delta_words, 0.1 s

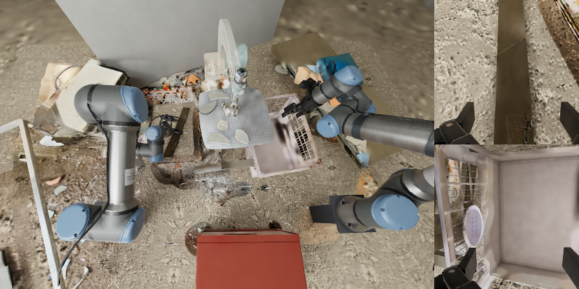R 370 760 470, -34 94 4, 93 33 19, 87. L -280 1061 547, 13 85 51, 97 1 -25, 87. Camera 1143, 1 92 38, 100 -1 0

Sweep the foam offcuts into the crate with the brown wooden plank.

R right 0 close 1 L down 6 near 1 tipaway 0 open 1
